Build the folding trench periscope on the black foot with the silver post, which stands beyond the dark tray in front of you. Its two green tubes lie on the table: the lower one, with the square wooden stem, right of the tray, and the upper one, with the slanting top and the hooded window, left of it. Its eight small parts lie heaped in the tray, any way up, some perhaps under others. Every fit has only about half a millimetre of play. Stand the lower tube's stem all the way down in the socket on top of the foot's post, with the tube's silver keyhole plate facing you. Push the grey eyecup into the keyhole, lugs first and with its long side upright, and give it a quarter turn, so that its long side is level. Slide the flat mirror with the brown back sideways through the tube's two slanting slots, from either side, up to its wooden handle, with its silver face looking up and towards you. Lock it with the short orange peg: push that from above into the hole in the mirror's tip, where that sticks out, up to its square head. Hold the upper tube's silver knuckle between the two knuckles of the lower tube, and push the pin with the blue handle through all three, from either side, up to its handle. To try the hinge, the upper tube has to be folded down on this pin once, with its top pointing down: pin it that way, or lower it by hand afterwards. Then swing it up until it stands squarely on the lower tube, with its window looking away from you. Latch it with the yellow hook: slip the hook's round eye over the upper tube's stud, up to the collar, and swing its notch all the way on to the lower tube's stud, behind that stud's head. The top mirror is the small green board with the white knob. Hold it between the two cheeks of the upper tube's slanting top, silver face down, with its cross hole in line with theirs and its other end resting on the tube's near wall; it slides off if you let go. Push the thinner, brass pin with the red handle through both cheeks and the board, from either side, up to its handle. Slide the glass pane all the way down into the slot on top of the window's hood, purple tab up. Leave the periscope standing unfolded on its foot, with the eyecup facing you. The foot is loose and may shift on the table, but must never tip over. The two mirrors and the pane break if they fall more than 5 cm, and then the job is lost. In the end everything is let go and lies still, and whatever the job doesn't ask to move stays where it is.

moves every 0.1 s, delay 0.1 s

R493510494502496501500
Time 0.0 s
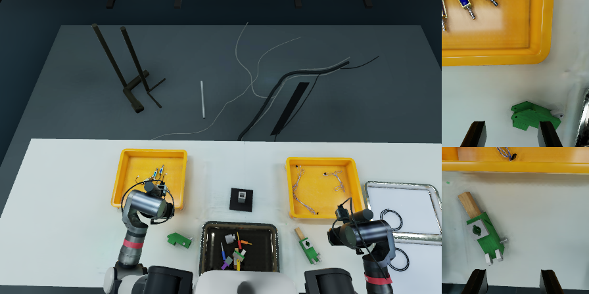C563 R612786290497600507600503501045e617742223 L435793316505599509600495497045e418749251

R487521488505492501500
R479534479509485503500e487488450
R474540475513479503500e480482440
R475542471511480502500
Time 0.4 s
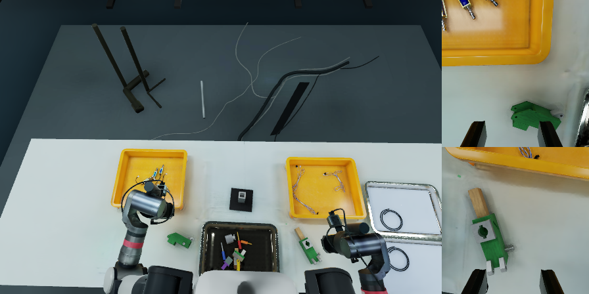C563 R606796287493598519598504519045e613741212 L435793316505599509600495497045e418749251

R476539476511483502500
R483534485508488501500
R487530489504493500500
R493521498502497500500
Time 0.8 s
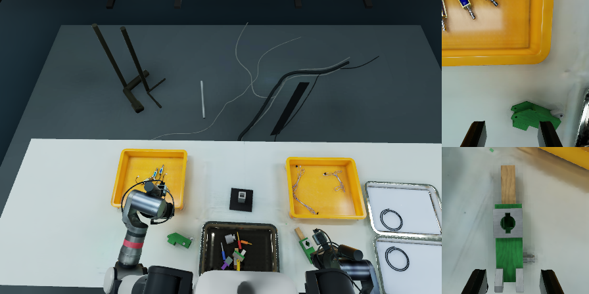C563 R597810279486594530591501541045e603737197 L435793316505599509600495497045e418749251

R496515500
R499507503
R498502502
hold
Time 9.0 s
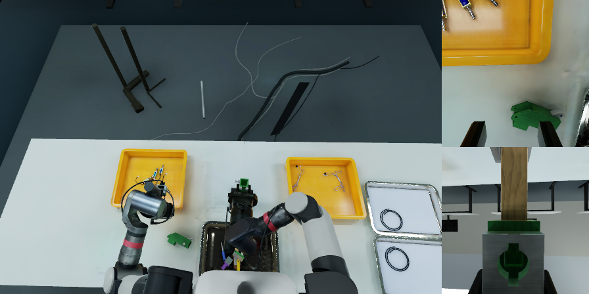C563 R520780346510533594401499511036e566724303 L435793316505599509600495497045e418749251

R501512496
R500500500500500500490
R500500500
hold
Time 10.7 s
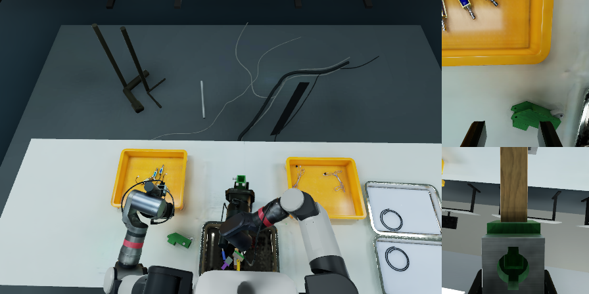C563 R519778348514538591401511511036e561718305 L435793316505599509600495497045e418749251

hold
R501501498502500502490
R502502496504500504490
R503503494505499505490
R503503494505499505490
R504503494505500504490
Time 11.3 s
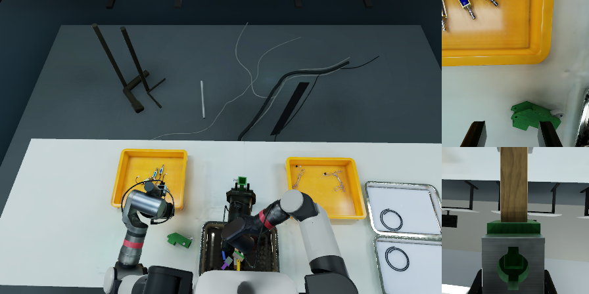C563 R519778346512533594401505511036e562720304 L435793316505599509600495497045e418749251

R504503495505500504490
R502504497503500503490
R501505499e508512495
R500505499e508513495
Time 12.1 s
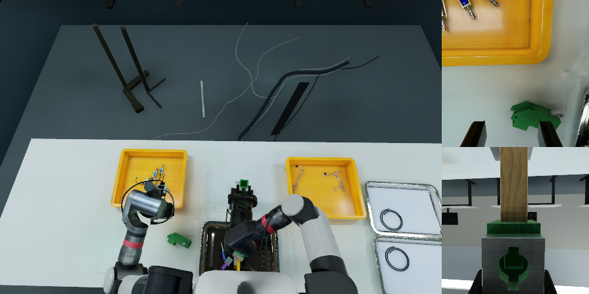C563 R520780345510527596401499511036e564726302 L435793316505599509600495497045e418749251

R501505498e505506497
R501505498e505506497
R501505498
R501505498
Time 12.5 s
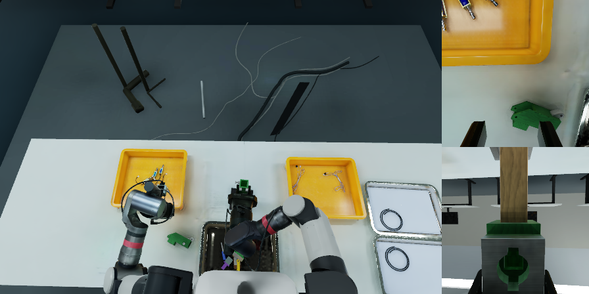C563 R520780345510527596401499511036e565727301 L435793316505599509600495497045e418749251

R501505498
R501505498
R501505498
R501506498
R501507498
R500507500
R500506500
R500506499
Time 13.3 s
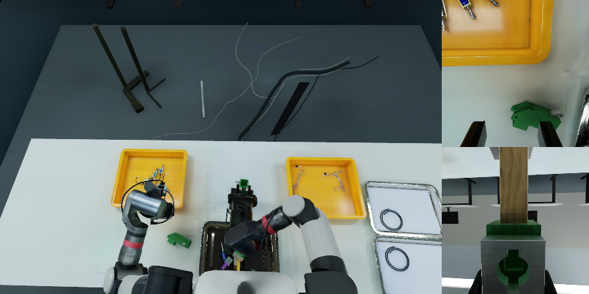C563 R521780346511526596401499511036e565727301 L435793316505599509600495497045e418749251

R500506498
R500506497
R500506497
R500506497
R500506497
R500506497
R500506497
R500506497
R500507496
R500507496
R499507496
R499507497
R499507497
R500507497
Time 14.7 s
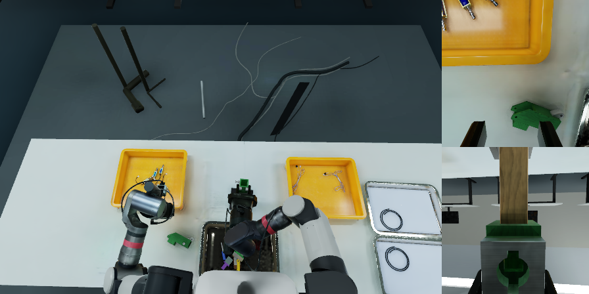C563 R521780346511526596401499512036e564727301 L435793316505599509600495497045e418749251

R500507497
R501507497
R501507496
R501507496
R501508495
R500509495
R500509495
R500509494497499499490
R499509494497499499490
R499509495497499499490
R499509495497499499490
R499509495497499499490
R499509496497499499490
R499509496497499500490
R499509496497499500490
R499509496497499500490
R500509497497499500490
R500509497497499500490
R500508496497499499490
R501508496497499499490
R501508496497499499490
R501508495497499499490
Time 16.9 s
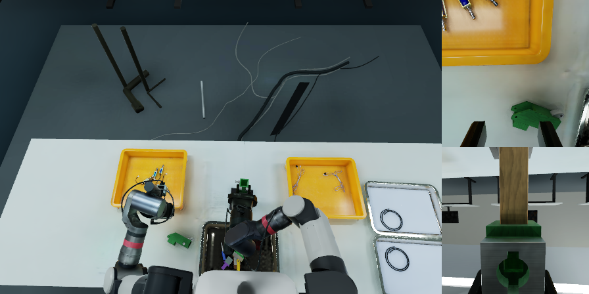C563 R521780346511526596401499511036e565728301 L435793316505599509600495497045e418749251

R501508495
R501508494
R501508494
R501509494
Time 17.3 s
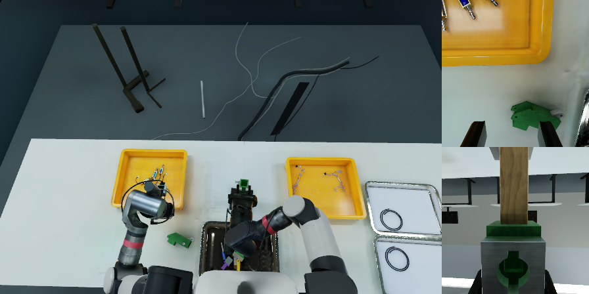C563 R521780345510526596401499511036e565728301 L435793316505599509600495497045e418749251

R500510495
R500510495
R499510495
R499510495
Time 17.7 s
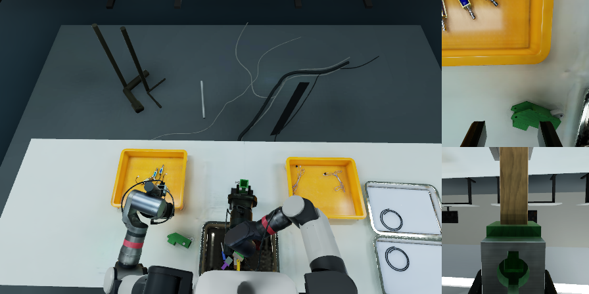C563 R520780345511526596401499511036e564728301 L435793316505599509600495497045e418749251

R499509495497499500490
R499509496497499500490
R499509496497499500490
R499509496497499500490
R500509497497499500490
R500509497497499500490
R500509497497499500490
R500509497497499500490
R501509496497499499490
R501508496497499499490
R501508496497499499490
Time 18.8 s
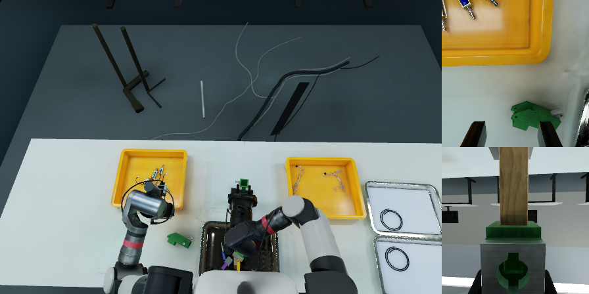C563 R521780346511526596401499511036e564728301 L435793316505599509600495497045e418749251

R501508495497500499490
R501508495497500499490
R501509494497500499490
R501509494
R500510494497499499490
R500510494497499499490
R500510494497499499490
R499510494497500500490
R499510495497500500490
R499510495497499500490
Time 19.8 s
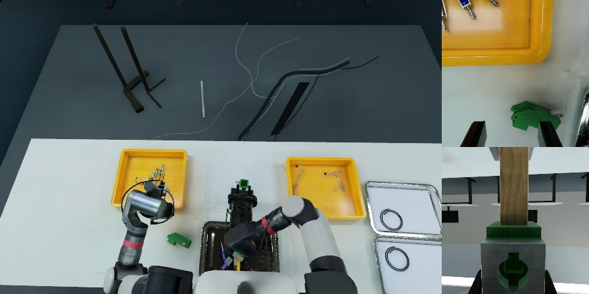C563 R521780345511525596401499512036e564728301 L435793316505599509600495497045e418749251

R499510496497499500490
R499510496497499499490
R499510496496499499490
R499509496496499500490
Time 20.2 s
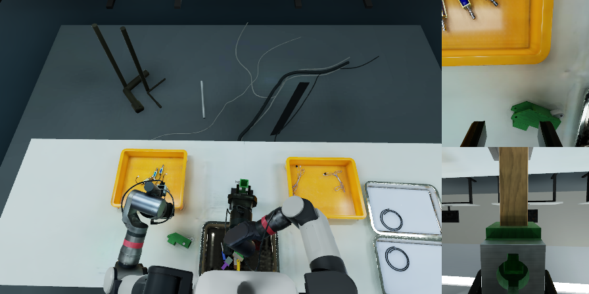C563 R520780345511525596401499512036e564728301 L435793316505599509600495497045e418749251

R500509496496499500490
R500509496497499500490
R500509496497499499490
R501509496497499499490
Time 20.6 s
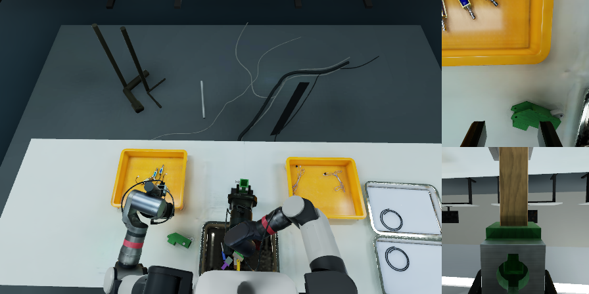C563 R521780346511526596401499511036e564728301 L435793316505599509600495497045e418749251

R501509496497499499490
R501509495497499499490
R501509495497499500490
R501509494497499500490
R501509494497499499490
R500509494497499499490
R500509500497500499490
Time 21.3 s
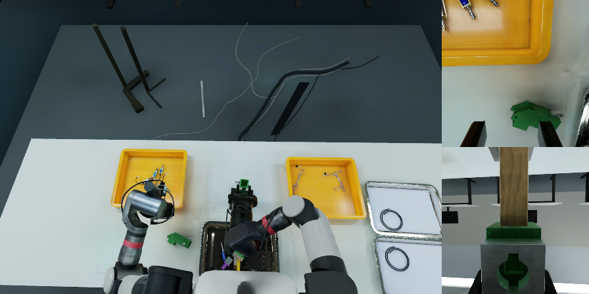C563 R521780345510526596401498511036e565728301 L435793316505599509600495497045e418749251

R500509500497500499490
R500508499497500499490
R500508497497499499490
R500508497497499499490
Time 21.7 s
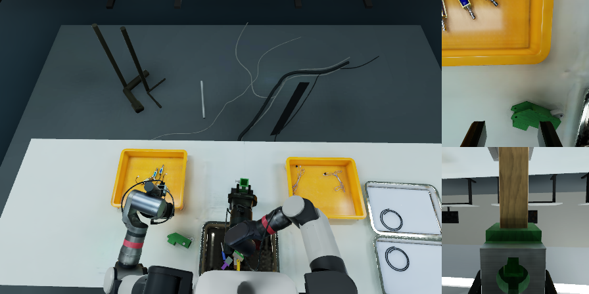C563 R521781346511526596401499511036e564728301 L435793316505599509600495497045e418749251

R500508497
R501508497
R501508497
R500508497
R500508497
R501508497
R501508497
R500508497
R500508497
R501508497
R500500500500500500490
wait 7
R499500498502500498490
R499499496503500497490
R499498496504500497490
R499498497504500498490
R503500498503502498490
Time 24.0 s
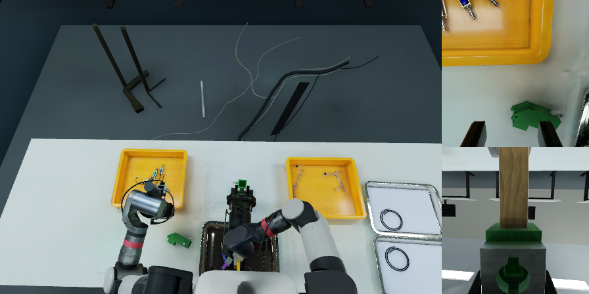C563 R519780344510521597401502510036e565732298 L435793316505599509600495497045e418749251

R502498499503501498490
R502498499
R499496498503501497490
R497497500505499496490
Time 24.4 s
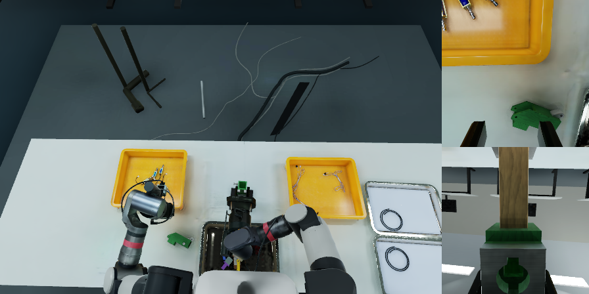C563 R519780344511518598401505510036e567737295 L435793316505599509600495497045e418749251

R498499499504499498490
hold
hold
hold
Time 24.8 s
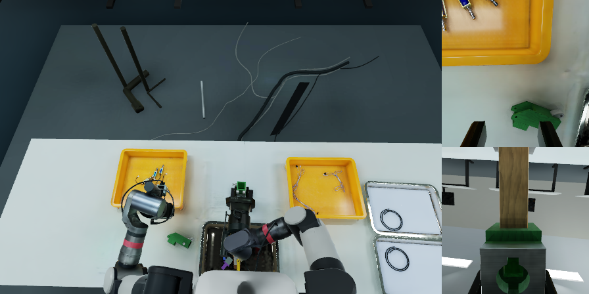C563 R519779344510514598401507510036e567739293 L435793316505599509600495497045e418749251

hold
hold
hold
R504499503495501504490 L492508496503492506500
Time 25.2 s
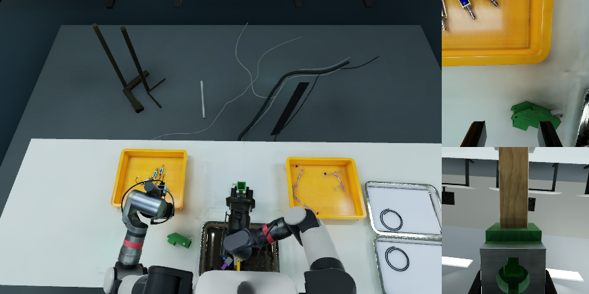C563 R519779344511514599401507510036e567739294 L435793316505599509600495497045e418750250

R508498506491501509490 L483516492507483512500
R510496509490501511490 L477521486515476517500e500501456
R510496509491501511490e515477516 L471521486523472522500e507502446
R508496507493501509490e508476517 L476511490531477521500
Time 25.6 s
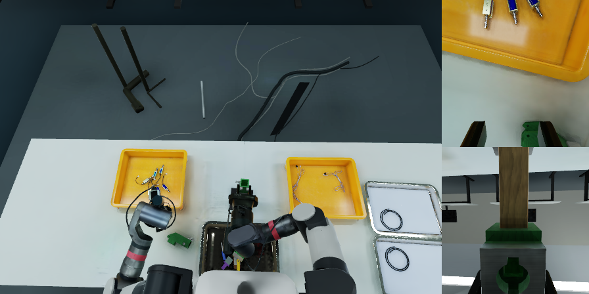C563 R521779345509527596401496511036e573736296 L425798314480595525595513527045e420751238

R505495506495500506490 L486501497538482517500
R502499503497500503490 L504489507542492510500
R501499502 L520482516545500506500
Re493489507 L537482519539509501500
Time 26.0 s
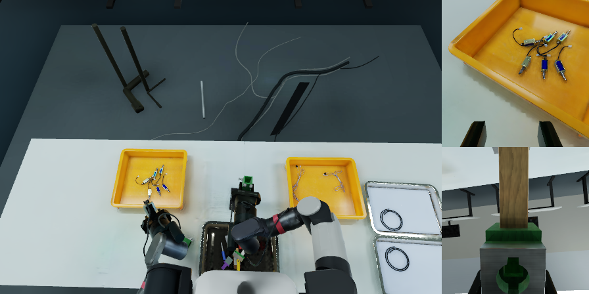C563 R523778347508533594401490512036e575730300 L421795318454560566584506554045e431752215

Re492488508 L548482521534515498500
R499497501 L555486520526520495500e513500492
L558490519520522494500e496501504
L561493517516525494500
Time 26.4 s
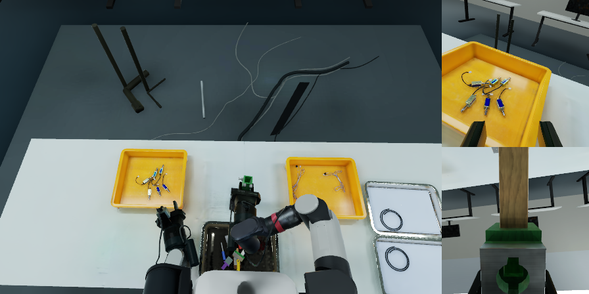C563 R523778347507533594401489512036e574728301 L441786327474523594593479531045e441752207

L564497514512527493500
L564503510507529494500
Re496493504 L565506507505530494500
Re496494504 L563514501501531494500
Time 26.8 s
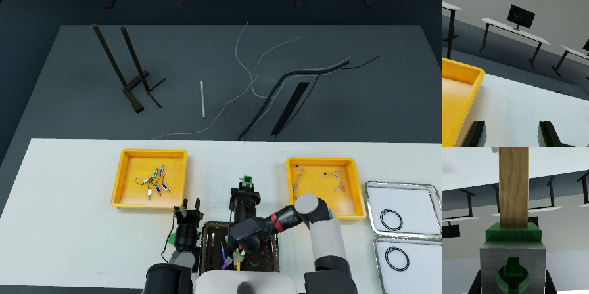C563 R524778347508534594401489512036e573727302 L471786332519507598592465484045e428751221

L562519497497532496500
L553525492493531498500
L545528488491530499500e476485566
L530529487490525501500e483484557
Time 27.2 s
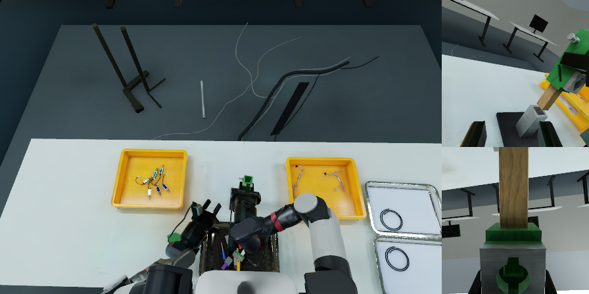C563 R523778347508533594401489512036e573726302 L492794329556512582577456454045e417749240

L520525488491520503500
L512519490493514503500
L507514492494510502500
L503507497497505502500
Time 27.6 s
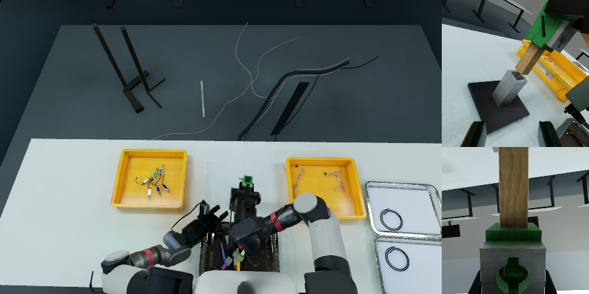C563 R523778347508533594401489512036e573726302 L500803324574522563564451442045e413744256

L500503500
hold
hold
hold
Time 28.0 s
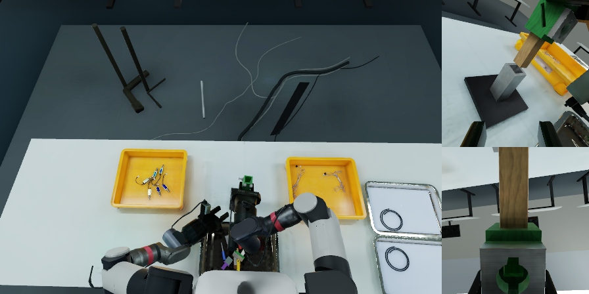C563 R523778347508533594401489512036e573726302 L500805323576524561564451441045e413743259

R501502500
R501505501
R501506501
R500505500
R500505500
R500505500
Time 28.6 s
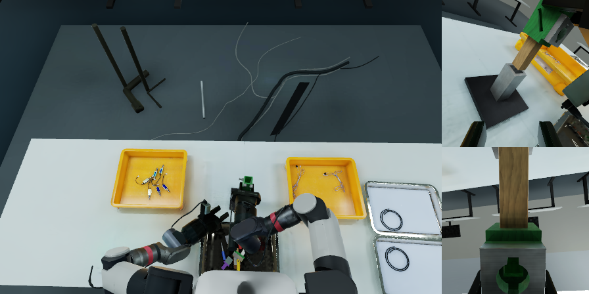C563 R523780347508533594401489512036e572726302 L500805323576524561564451441045e413743259

R501504500
R501502500
hold
hold
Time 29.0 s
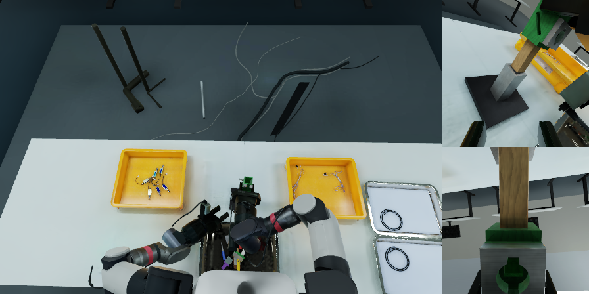C563 R524781347508533594401489512036e572727302 L500805323576524561564451441045e413743259

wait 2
R501501501
R502501502
R502501502
R502501501
R501501500
R500502500501501499490
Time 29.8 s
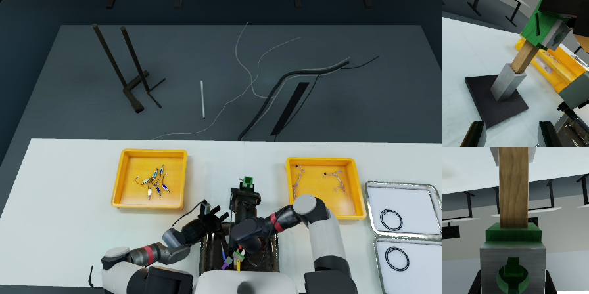C563 R524781348507533594401489511036e572727302 L500805323576524561564451441045e413743259

R499502499502501497490
R498502498503500496490
R497502497503500496490
R497503497503500496490
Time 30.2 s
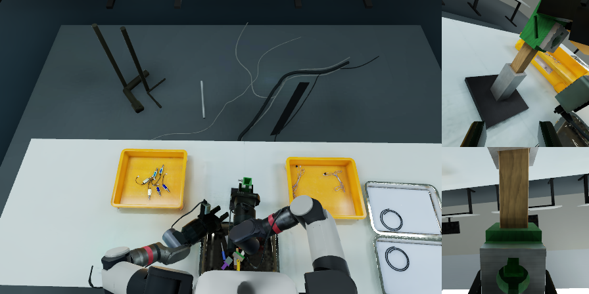C563 R523782347509530595401492512036e570729301 L500805323576524561564451441045e413743259

R497505497503500496490
R496506497503500495490e493513491
R496508496503500495490e494515490
R498510496502501497490
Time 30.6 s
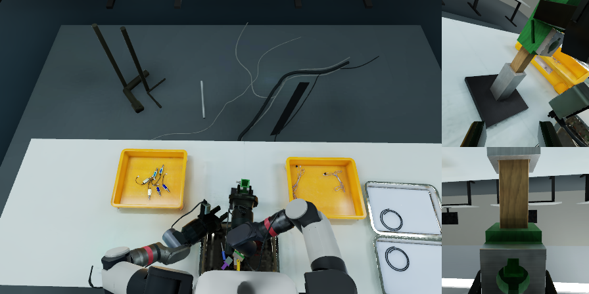C563 R521784346510525596401497511036e567732299 L500805323576524561564451441045e413743259

R499507497
R499506498
R499508498500500499490
R499510498
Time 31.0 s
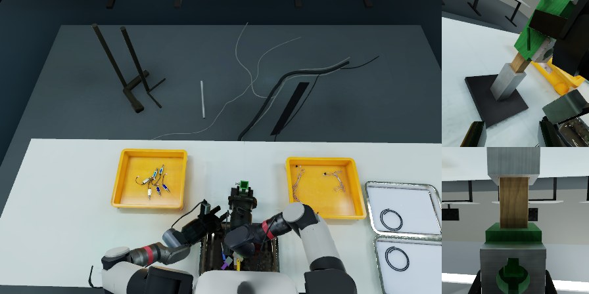C563 R521786345511523597401499512036e565735296 L500805323576524561564451441045e413743259

R499510499e502511492
R499507499e504510492
R500505499
R500504499
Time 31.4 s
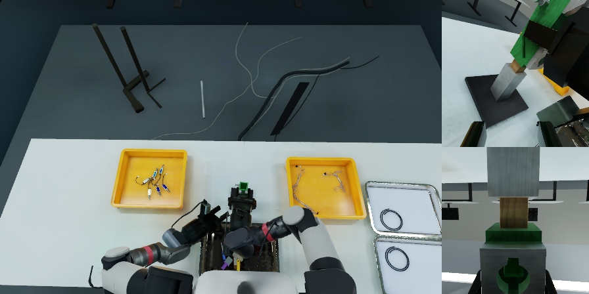C563 R521789345511523597401500512036e566738294 L500805323576524561564451441045e413743259

R500504499
R500503499
hold
hold
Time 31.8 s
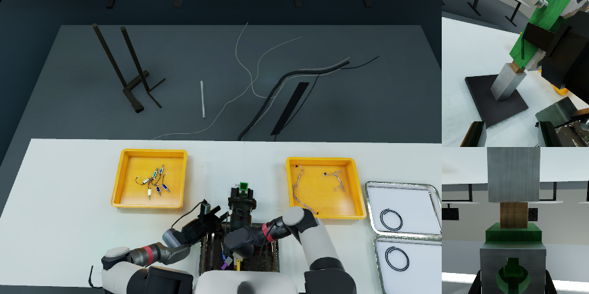C563 R521790345511522597401500512036e566738294 L500805323576524561564451441045e413743259

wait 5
R500500500500497500490
R500499501500494500490
R499499501500491500490
R499499500500489500490
R498499500500490500490e519498502
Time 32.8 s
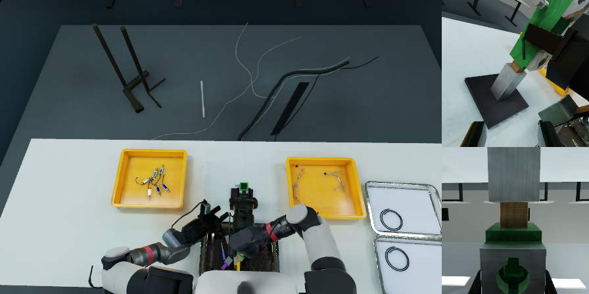C563 R521790345502522597400500502036e570737295 L500805323576524561564451441045e413743259

R499499500500492500490e517500499
R499500500500495500490
R499500500500497500490
hold
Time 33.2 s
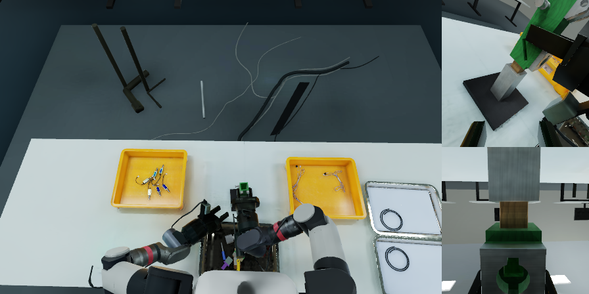C563 R520789345493522597400500492036e575736295 L500805323576524561564451441045e413743258

hold
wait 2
R500500500500500500514 L498503485501505508500
R501499500500501500509 L495507471502510517500
R501499500500501500508 L492509459502519527500
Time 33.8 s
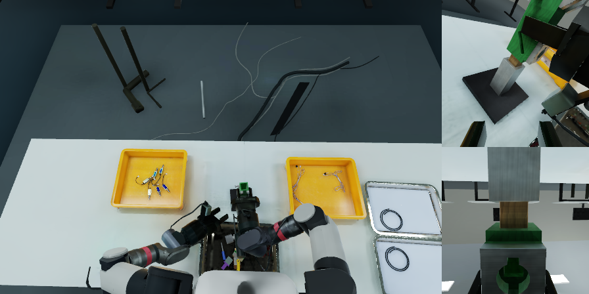C563 R520789345492522597400500492039e575736296 L499806320576530557565457437045e411741257

L490509455502526535500
R501497489 L490507456503530533500
R502494477e508508492 L491507457502531529500
R504497474e511510491 L496511465502526522500e498496505
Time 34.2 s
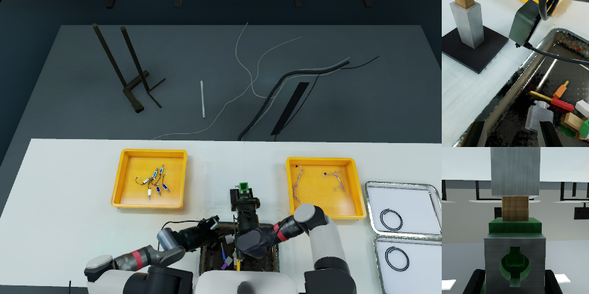C563 R521788343492522597400500492043e576736295 L495811301571564530548487413045e404735252

R508499479499499500500 L502512472501520515500e505506501
R516501484498497500500 L508512485500509506500
R523504485497495500500 L512509498501503501500
R542508485494491501500 L507506501
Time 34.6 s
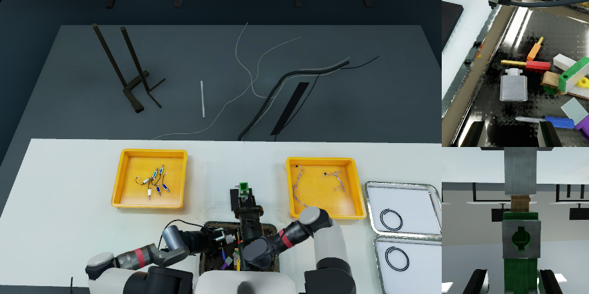C563 R524788334489524596401499489043e584737293 L496816292563576516529495404045e405736253

R556510483491487503500e578476486 L503502500
R564497481491486506500e590462476
R563486474490486509500
R545463478496483512500
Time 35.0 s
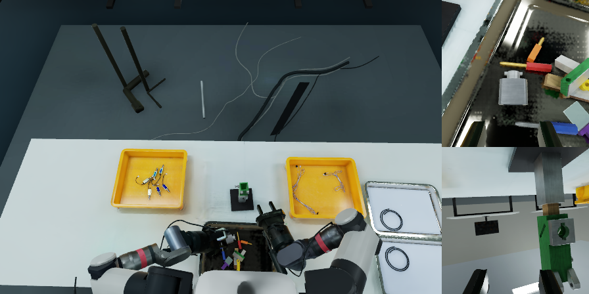C563 R547787325464534587407485467043e613722285 L496817292563576516529496404045e406737253

R531445484501482514500
R513447485506471511500
R503456484510461506500
R497491493509453496500e506472494
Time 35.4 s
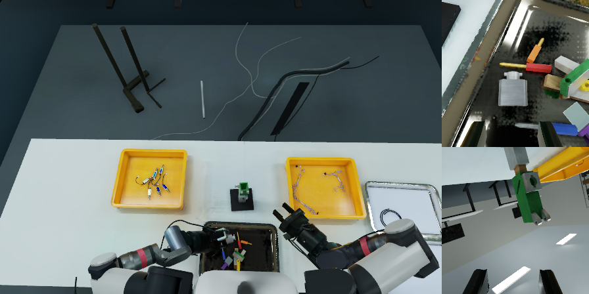C563 R552768318433521571426472439043e631702275 L497817292563576516529496404045e406738253

R495519502508448488500e489493520
R489531526509450481500
R482532546510453477500e454508560
R475518559511464478500e448505558
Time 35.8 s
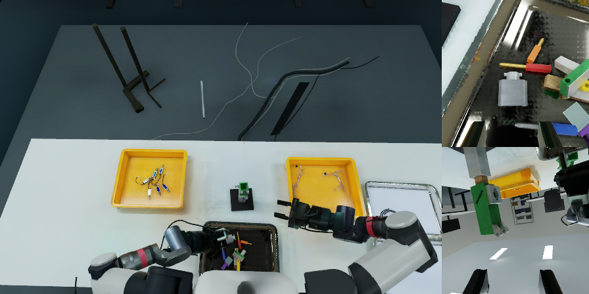C563 R549773320407528522473485405043e626697281 L497817292563576516529496404045e406738253

R469503560511476483500
R468500542507485489500
R470503528505491492500
R478507512502495496500
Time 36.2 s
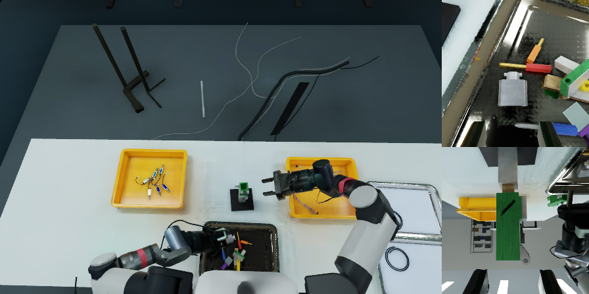C563 R536777342413549496504499400043e607699299 L497817292563576516529496404045e406738253

R483507503e494513502
R492506499e503511497
R497502500
hold
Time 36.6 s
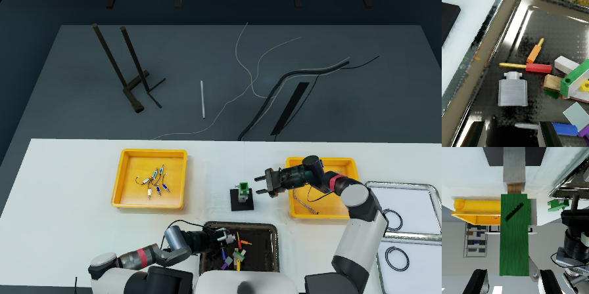C563 R532779343413550495506500400043e604702301 L497817292563576516529496404045e406738253

hold
hold
R497501499 L503502501
R493503499 L506505501501500501500
R490505498500499499500 L508508502502500502500
